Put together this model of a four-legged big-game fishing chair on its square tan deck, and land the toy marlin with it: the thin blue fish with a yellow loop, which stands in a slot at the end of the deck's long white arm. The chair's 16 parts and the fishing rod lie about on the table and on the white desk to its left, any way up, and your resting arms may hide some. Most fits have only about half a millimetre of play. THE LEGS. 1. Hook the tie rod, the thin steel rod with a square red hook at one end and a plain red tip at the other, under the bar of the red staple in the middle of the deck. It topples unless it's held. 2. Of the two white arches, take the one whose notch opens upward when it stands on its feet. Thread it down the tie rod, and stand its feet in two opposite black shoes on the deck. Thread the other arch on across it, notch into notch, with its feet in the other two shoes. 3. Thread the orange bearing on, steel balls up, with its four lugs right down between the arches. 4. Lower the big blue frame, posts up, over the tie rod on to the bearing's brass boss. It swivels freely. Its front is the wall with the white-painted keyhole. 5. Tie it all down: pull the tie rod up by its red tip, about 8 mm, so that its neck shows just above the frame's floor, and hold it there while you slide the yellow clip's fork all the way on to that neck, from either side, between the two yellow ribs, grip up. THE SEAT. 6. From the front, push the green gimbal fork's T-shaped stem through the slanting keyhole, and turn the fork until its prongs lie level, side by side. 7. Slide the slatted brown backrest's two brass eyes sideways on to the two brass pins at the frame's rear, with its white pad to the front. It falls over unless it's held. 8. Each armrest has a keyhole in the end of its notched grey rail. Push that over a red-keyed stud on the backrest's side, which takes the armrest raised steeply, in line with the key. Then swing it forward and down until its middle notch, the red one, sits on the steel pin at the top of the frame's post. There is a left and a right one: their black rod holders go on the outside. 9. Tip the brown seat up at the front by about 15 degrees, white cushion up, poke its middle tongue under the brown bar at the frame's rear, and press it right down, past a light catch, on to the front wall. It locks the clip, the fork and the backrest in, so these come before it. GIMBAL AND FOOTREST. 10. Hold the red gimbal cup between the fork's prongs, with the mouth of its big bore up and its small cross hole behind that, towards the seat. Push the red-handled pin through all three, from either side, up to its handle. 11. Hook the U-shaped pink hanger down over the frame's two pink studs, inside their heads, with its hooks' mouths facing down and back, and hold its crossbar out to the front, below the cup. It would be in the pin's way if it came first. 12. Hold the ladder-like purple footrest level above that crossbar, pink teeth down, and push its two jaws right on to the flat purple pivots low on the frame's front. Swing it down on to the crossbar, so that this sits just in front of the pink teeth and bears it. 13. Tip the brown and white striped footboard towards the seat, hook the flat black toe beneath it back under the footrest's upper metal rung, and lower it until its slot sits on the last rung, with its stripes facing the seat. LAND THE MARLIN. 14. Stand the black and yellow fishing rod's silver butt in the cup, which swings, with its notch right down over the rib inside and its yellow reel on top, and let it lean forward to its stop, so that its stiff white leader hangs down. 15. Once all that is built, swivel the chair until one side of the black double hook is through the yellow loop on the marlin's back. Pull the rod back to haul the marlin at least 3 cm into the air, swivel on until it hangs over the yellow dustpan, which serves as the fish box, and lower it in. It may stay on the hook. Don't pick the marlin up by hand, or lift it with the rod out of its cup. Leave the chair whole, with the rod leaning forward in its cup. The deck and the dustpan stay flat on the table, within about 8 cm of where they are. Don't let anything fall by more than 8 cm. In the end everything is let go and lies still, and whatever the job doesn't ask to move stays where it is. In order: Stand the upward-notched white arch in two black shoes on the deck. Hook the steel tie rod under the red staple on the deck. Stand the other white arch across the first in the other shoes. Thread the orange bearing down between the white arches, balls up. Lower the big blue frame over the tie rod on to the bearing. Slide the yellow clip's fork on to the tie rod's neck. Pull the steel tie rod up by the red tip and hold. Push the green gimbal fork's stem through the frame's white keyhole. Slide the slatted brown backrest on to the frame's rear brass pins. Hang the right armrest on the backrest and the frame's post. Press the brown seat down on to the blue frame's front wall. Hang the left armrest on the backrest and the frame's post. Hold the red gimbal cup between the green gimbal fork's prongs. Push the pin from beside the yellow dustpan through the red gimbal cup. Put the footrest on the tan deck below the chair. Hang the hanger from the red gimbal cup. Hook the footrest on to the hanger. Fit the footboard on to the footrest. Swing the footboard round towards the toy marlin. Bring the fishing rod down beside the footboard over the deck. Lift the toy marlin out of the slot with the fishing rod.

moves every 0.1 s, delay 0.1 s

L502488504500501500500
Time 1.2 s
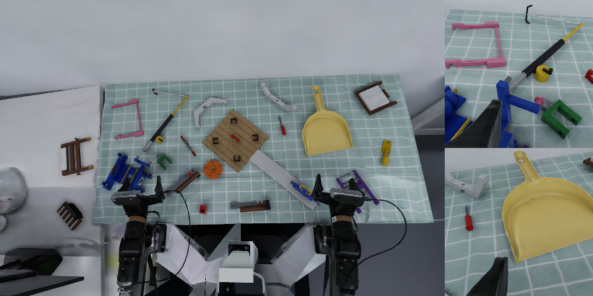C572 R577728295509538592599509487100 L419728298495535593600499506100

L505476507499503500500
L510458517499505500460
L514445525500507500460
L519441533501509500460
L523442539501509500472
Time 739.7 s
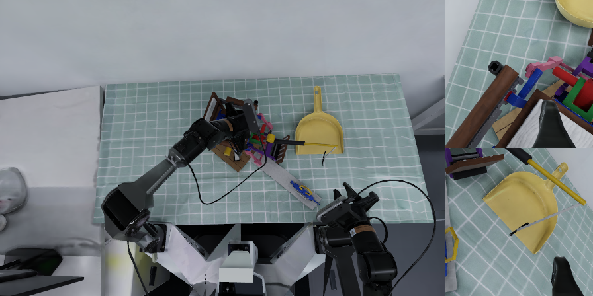C572 R571700282498558582564438545027 L512708335551576541524533409036

L541520486500515505500
L541520485500515505500
L539521484500514505500
L536520484500513504500
L530517485499511503500
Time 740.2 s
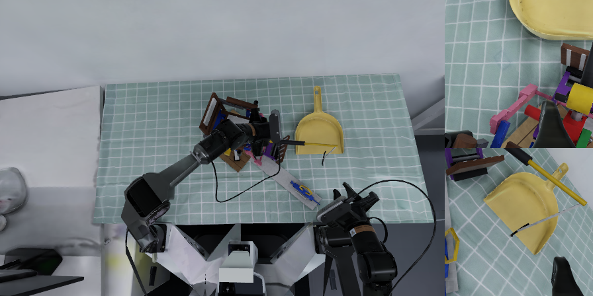C572 R571700282498558582564438545027 L527717331552580531503535406036

L525514487499509503500
L518508490499506502500
L515507491500505501500
L513506493500504501500
L512506494500504500500
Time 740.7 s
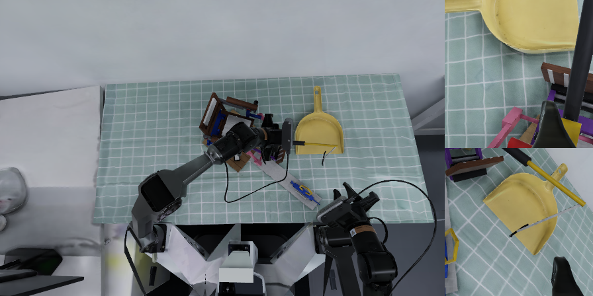C572 R571700282498557582564438545027 L534722328551581527495534406036

L512506494500503500500
L511505494500503500500
L512503494500503500500
L511503495500503499500
L510502495
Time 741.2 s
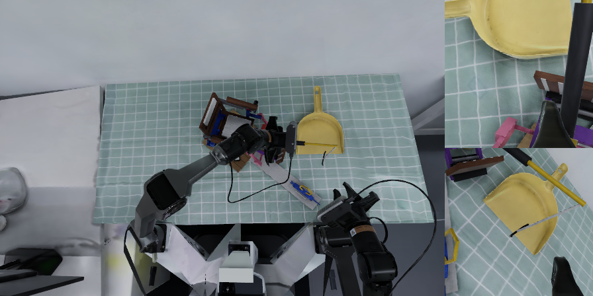C572 R571700282498558582564438545027 L537725327551582525491534407036

L508501495
L507499496
L507497497
L506496497
L506497497
L506497497
L505497498
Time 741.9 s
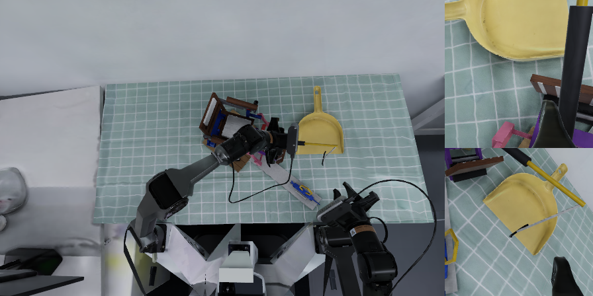C572 R571700282498558582564438545027 L537726326551583524489534407036

L504498498
L502499499
hold
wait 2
L503505502500500501500
L505510504
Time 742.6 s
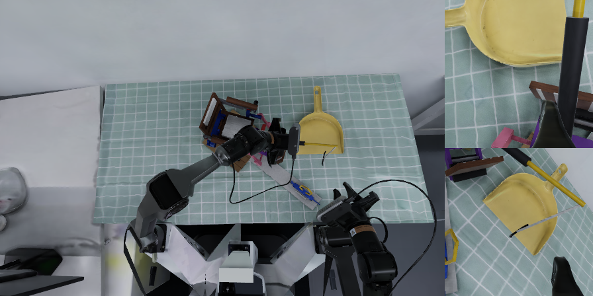C572 R571700282498558582564438545027 L539725326552582524489534407036

L506513505499500502500
L506513504
L504509503
L503508502
L503507502
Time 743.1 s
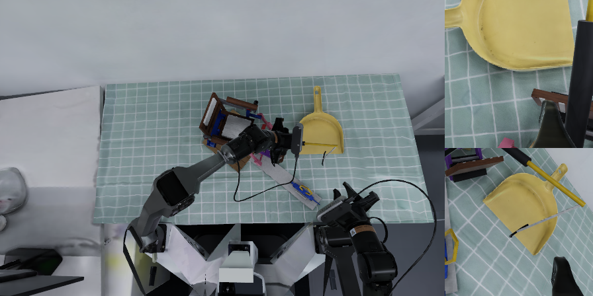C572 R571700282498558582564438545027 L542730327551582523489533406036

L503508502
L503508502
L503506502
L502503502500499500463
L501501501500499500463
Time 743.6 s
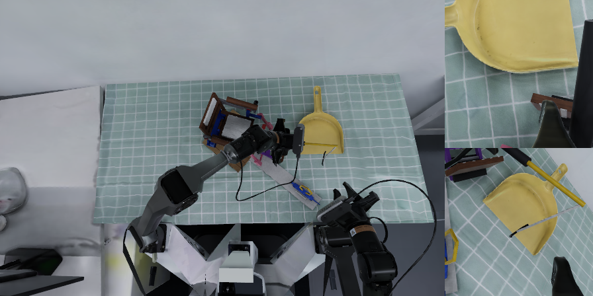C572 R571700282498558582564438545027 L543733328551583523489533406029

L500500501500499500478
L499499501501499500485
L499499501501499501485
L500499501501500500486
L500499501
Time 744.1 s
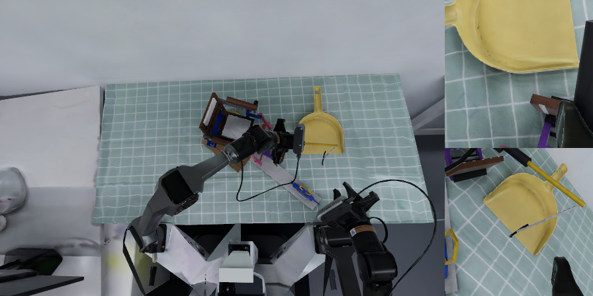C572 R571700282498558582564438545027 L543733328551583523490533406015

hold
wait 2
L498499499501503499490
L497499497501506497490
L496499494501508498490
L495499492500507498490
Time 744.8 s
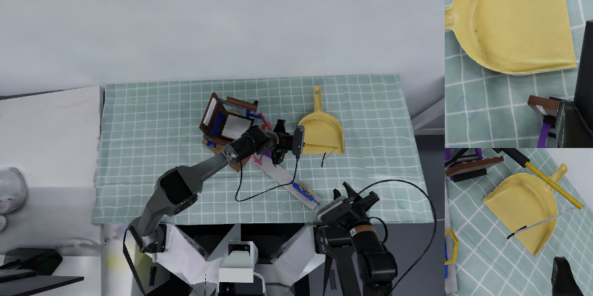C572 R571700282498558582564438545027 L543733327553582521485534407015

L494500488500508499490
L492500485500509499490
L491501482499510500490
L490501483499510500490
L491501486499508501490
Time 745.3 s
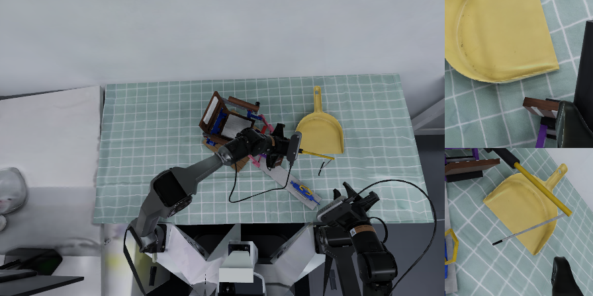C572 R571700282498558582564438545027 L541733321556581515474535410015

L492501487499507501490
L492501489499506501490
L492501489499506501490
L493501491498505501490
L493501490498505501490
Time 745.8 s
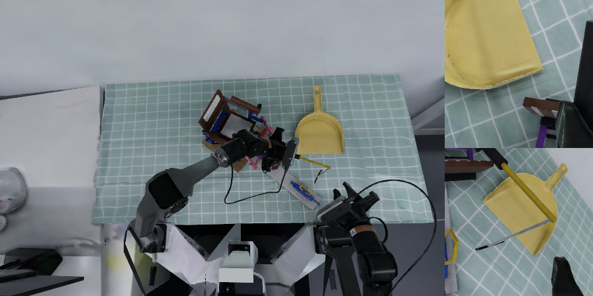C572 R571700282498558582564438545027 L539733318557581511467535412015

L492501489498506501490
L492502489498506501490
L493502491498504501490
L494502493498503501490
L495502494
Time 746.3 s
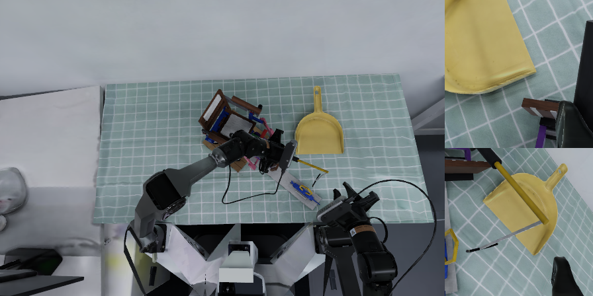C572 R571700282498558582564438545027 L538732317558581509464535414015

L495502495
L495502495
L495502495
L496502496
L497502497
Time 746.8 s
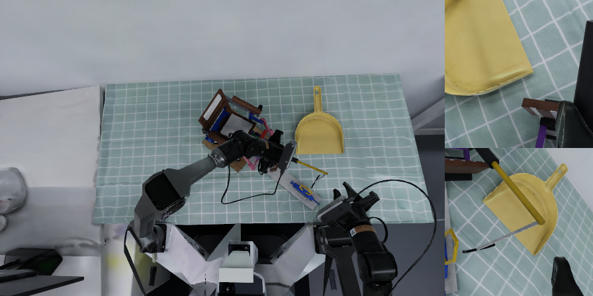C572 R571700282498558582564438545027 L538733316558581507462535415015

L497501498
L498501499
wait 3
L499501499
L498501499500500500490
L498501498
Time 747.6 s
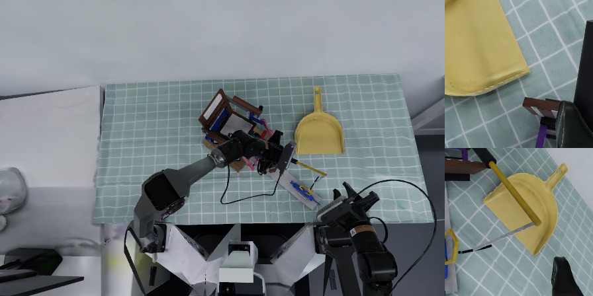C572 R571700282498558582564438545027 L537733315558581507461535415015

L498501498
L498501497501502500490
L498501497
L498501497501503500490
L498501498501503500490
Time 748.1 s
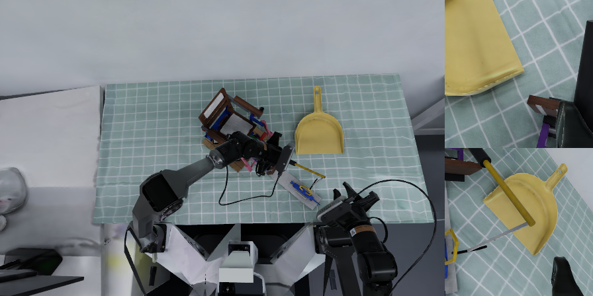C572 R571700282498558582564438545027 L536733314558581505460534415015

L498501498501503500490
L497501497500503500490
L497500497500503500490
L498500496500503500490
L498500496500504500490
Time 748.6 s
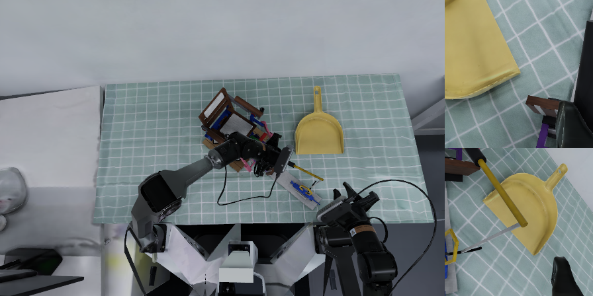C572 R571700282498558582564438545027 L535733313558581504457535416015

L497501496500503500490
L498500497
L499501499
hold
hold
